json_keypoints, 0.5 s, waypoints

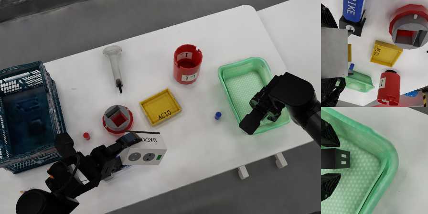R 402 -497 39, 7 -20 -98, 88 48 -3, 46. L 404 -36 152, 26 -75 -61, 35 -51 79, 72. Camera 129 -21 1166, 34 -12 -93, -34 -94 0
{"right": {"points": [393.6, -473.4, 156.6, 373.4, -513.2, 40.4, 431.5, -481.2, 38.3]}, "left": {"points": [373.0, 54.0, 224.5, 419.8, -60.0, 188.0, 387.9, -12.7, 115.7]}}

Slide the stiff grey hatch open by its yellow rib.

{"right": {"points": [391.3, -466.4, 195.8, 371.3, -506.6, 79.6, 430.3, -474.1, 77.7]}, "left": {"points": [373.3, 53.9, 224.7, 413.0, -49.7, 172.2, 395.2, -23.3, 131.9]}}
